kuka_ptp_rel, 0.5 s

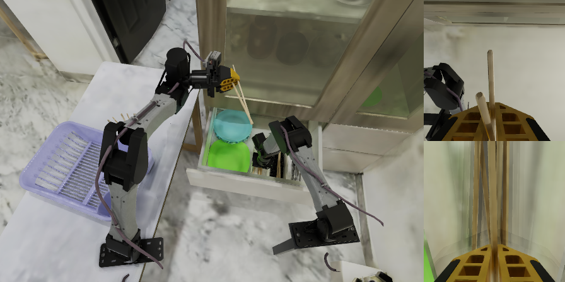R joints 13 175 91 0 4 30, 390 -225 -337, 13 -3 -99, -29 -96 -1, 3. L joints -25 125 100 24 70 -91, 430 -64 280, -9 -100 -1, 3 -1 100, 3. Camera -87 43 860, 47 -2 -88, -9 -100 -2

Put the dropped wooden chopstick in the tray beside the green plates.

R: PTP_REL {A1 0.05, A2 0.24, A3 -0.05, A4 0.54, A5 0.10, A6 0.03}
R: GRIP(0.0)
L: GRIP(0.0)
